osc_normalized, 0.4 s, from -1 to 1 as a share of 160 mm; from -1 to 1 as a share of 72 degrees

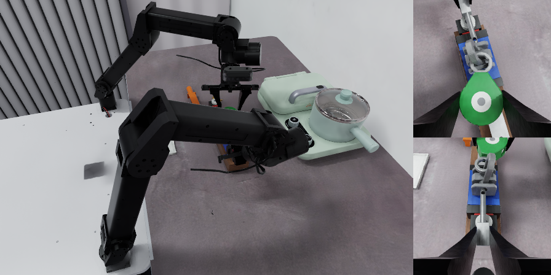R 368 -142 108, 1 72 -70, 100 1 1, 15. L 382 5 122, -13 -47 -87, -96 27 0, 50. Camera 136 -619 687, 19 68 -71, 96 -27 -1

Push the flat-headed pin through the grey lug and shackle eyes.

[-0.002, 0.069, -0.001, 0.000, 0.000, 0.000, 1.00, 0.000, 0.000, 0.000, 0.000, 0.000, 0.000, 0.13]
